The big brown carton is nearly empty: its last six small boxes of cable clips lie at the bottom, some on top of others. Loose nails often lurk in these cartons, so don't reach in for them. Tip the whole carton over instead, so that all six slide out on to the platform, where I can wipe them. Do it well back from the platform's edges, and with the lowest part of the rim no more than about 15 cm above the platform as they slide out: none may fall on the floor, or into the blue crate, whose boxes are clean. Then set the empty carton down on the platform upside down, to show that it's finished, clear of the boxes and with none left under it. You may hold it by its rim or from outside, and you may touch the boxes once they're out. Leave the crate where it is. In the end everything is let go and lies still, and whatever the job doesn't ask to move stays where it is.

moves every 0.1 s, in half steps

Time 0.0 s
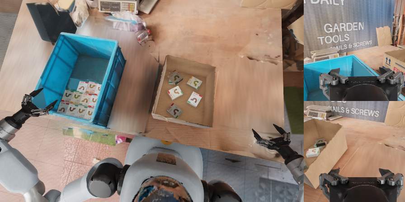C574 R622703271482556581597499522102e593666129 L368665313554527579582502443102e373686187

R501500504 L511500504
R499498508500498498500 L522500510
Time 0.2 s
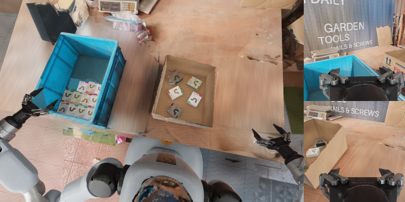C574 R622703271482556581597499523102e593665129 L369665314554527580582502443102e373685187

R497496519497494494488e526464510 L552502522500502502488e501480482
R496496527497492492488e535452516 L576504532501502504488e498472478
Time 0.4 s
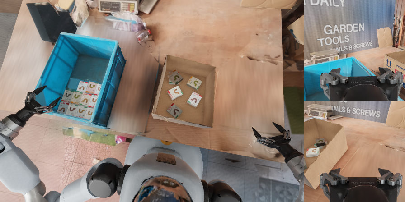C574 R622702274481557580597497525096e596662131 L374664317554526580583503444096e373684186

R492502536494486489478 L606518541495506509478
R489504544493484485484 L624520548496510511484
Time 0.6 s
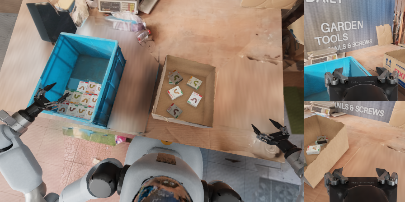C574 R621702277480560578595493530083e601659134 L384666322554530579582504443083e373683186

R483504556493478481476 L637524554498514514476
R479508558493476481483e572472563 L637526554499514516484e476466526
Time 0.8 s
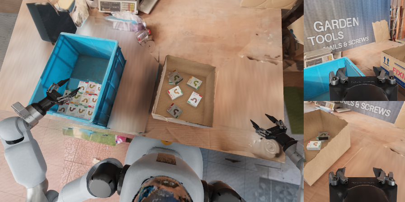C574 R619703283478563575592488537070e608657140 L397668328555532577579509440069e371681189

R476514563491472481475e573474573 L636532550499516520476e468450538
R474522563490470479482 L634544548496520525483
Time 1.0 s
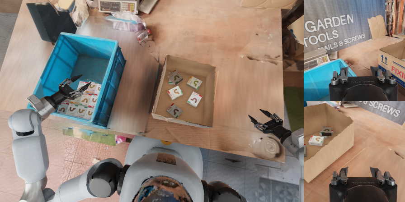C574 R617705289476567570587483547056e615655147 L410671334556537574575515436055e367676193

R469524568490466479474 L632552549496524527474
R467528568492466479482 L628554547496524527482
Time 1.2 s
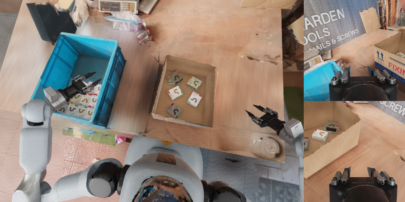C574 R614707296473571565579478557041e622653156 L423676339558543569568521430040e364671202

R466532573492464479473 L625560544497528529474
R461538569491462481481 L623564542497530531482
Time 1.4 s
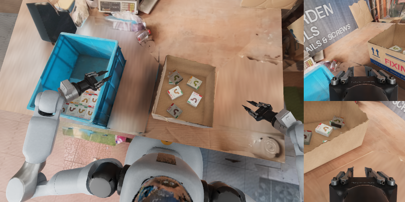C574 R611711303471575559569474568025e628653167 L436682344559550563558527423025e361665213

R459544572493460483477 L616572541497534533477
R457550572493460483485 L612578540495536533485
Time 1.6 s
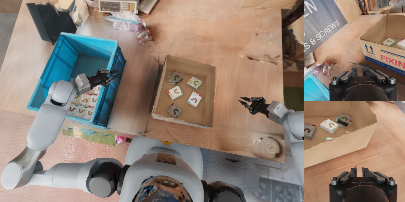C574 R607715311468579553556471578010e632653179 L449689348561558555544533417009e360658228

R457560570491462483486 L608586537495538533486
R455564569493462485495 L603590533497542533495
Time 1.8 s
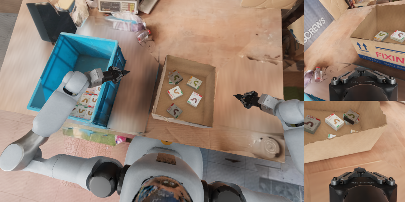C574 R602721318466582546543470585000e635653191 L461697352560565546527537411000e363651243

R454574563494464489500 L595600524495544531500
R455582556494468491500e501490615 L591608521495542529500
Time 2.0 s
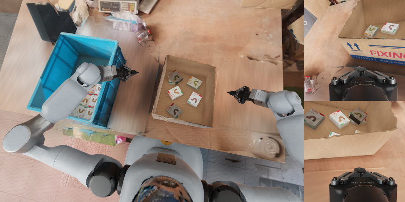C574 R597728324463584540530470590000e636654203 L471707354560572535508538408000e368646258

R459586545495474493500e497486600 L575610512496538523500
R466580538495480493500 L563608501495534519500
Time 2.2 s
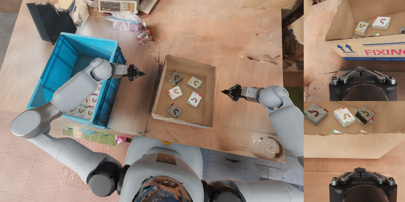C574 R592736329462585536521471593000e635653212 L480717355558577527493538408000e375644269

R476568526497486494500 L542592495494524515500
R480562514497488496500 L531574489495518509500e534518545
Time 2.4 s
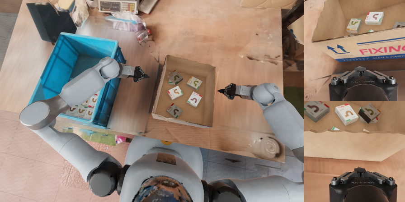C574 R590742331462586533516471594000e635653218 L484726354556580521483536408000e379644276

R490542504498492498500 L513548492499510504500e516518522
R492526501e495488521 L509530494498504502500
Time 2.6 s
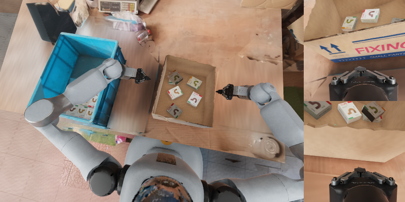C574 R589746332461586532514472595000e634653221 L485730353556581518480535408000e381646278

R498512500e498484512 L506510499
L502506498
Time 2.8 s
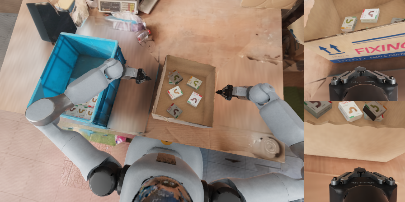C574 R589748331461587531514472595000e634652222 L486731353556581518480534408000e381646278

R500498502
R498498502
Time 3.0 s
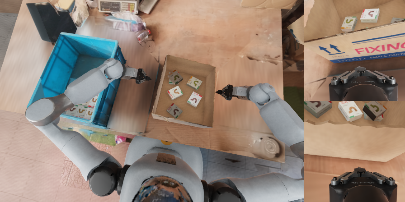C574 R589747331461587531514472595000e634652222 L486731353556581518480534408000e381646278

R498498502
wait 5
R498506500 L504512499
R498512502 L506524501
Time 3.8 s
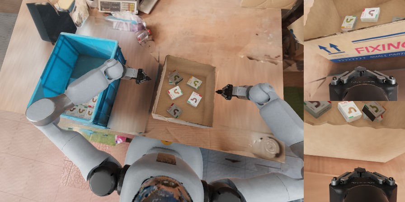C574 R589748332461587532513471595000e634652222 L486733353556581518480535408000e381647279

R496528501500498502500 L518552497
R494540499499498504500 L524570498
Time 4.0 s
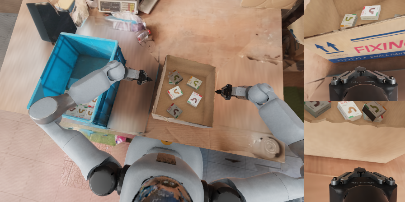C574 R588750333460586532513471595000e634652223 L488738353556581519480535409000e383648281

R491544495499498506500 L531580491
R488542498499500506500e494496523 L535578492498502500500
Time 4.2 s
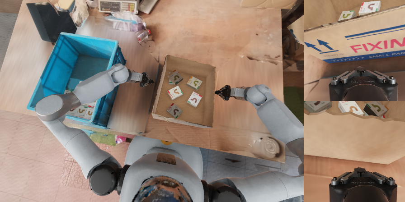C574 R586754333457585532513471595000e633653225 L491746352556581518480535408000e386651284

R482536499499500506500e492492526 L541568491
R478528502499498504500 L543558491
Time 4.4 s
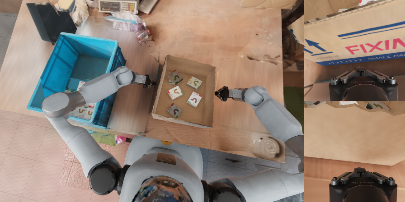C574 R584757333456584532514471595000e632653227 L495752352556581518479535408000e389653287

R476516504501498506500 L539536491
R474512500 L533522490e528492522
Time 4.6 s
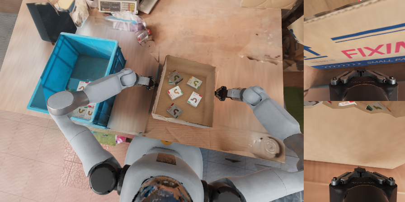C574 R582758334454583532514471595000e632653229 L499756351556581518479534408000e392654289

R476508500499498504500e495490517 L527506493e523484518
R472502501e493486519 L523498494502504500500
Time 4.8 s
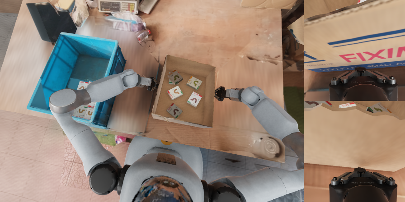C574 R579759334453582532514471595000e632652230 L501757350556581517479534408000e394653291

R478496500500496502500 L523488494502504498500
R470490501503494506500 L529486489499504494500
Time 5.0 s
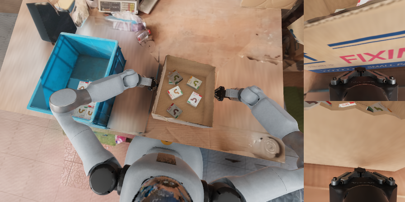C574 R579759334453582532514471595000e631652231 L502757350556581518479534409000e394653291

R465488500501494506500 L531484489499504494500
R464486500501494506500 L533482488499506494500e514484510
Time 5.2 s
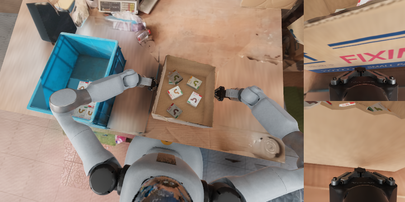C574 R579759334453582532514471595000e631652231 L502757350556581518479534408000e394653291

R464486500501494506500 L533482488499506494500e514484510
R465486500501494506500e496490511 L531484489501506494500
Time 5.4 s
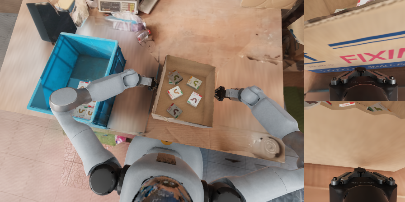C574 R579759334453582532514471595000e631651231 L502757350556581517479534408000e395652292

R465488500501494506500e496490511 L533484488501504494500
R465488500503494506500 L533484488501504494500
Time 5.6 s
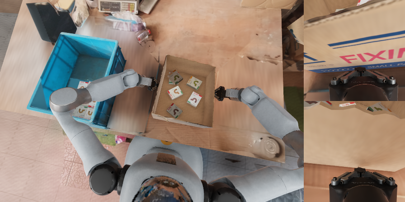C574 R579759334453582531514472595000e631650232 L502757350556581518479534408000e395651292

R464486502503494506500 L530482487499504494500
R464486500503496506500 L530482487499506494500
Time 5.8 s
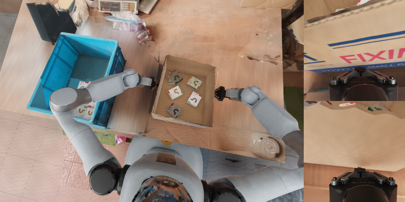C574 R580759334453582532514471595000e631650232 L502757350556581518479534408000e395651292

R464486500501494506500 L530482487499506494500
R464486500501494506500 L530482487499506494500
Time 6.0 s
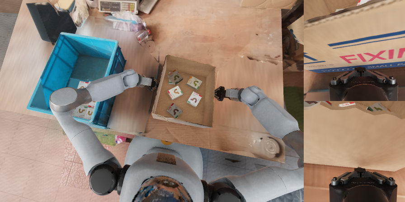C574 R579759334453582532514471595000e631650232 L502757350556581518479534408000e395651292

R464486500501494506500 L532482486501506494500
R464486500503494506500 L532482486501506494500
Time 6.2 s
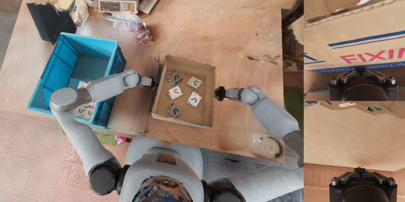C574 R579759334453582532514471595000e631650232 L502757350556581518479534409000e395651292

R464486500503494506500 L530482487499506494500
R462478500505494505500 L534474486503506493500
R460470501509494507500 L536466486507506491500
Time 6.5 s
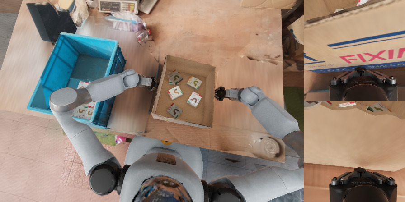C574 R580759334453582533514470594000e631650231 L502757350556581519479536409000e394651291

R456444514521492505500 L540440495518506487500
R452420526531492501500 L542416507528506485500
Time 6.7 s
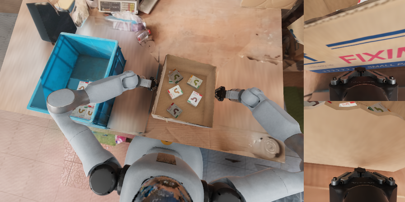C574 R580755335454580538513463592000e632650228 L502753351557578524480543412000e392651290

R451406559535492500500 L541406538532506484500
R453404583537490502500 L543404562532506482500
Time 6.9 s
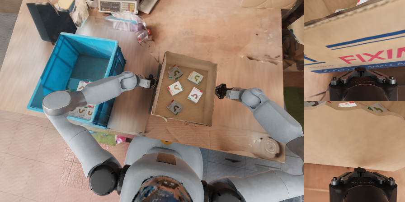C574 R580748342456577547512453588000e633649227 L502747357559574533481552417000e390649288

R454410601537488502500 L546406579532506482500
R451418606533488503500 L545412588530506483500
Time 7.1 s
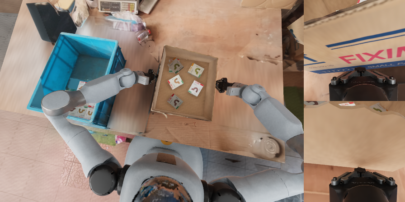C574 R580742352457572555510443582000e632648229 L502741366561568540483561423000e390649288

R454426609529488501500 L548418589526506485500
R454430609527488502500 L550422589524506486500
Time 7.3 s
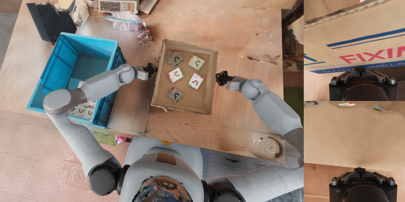C574 R581736363458568561508436577000e630648235 L502736376562563546485568428000e392649289

R454432609522488500500 L549426587520506488500
R454434609520490501500 L549428587518506489500
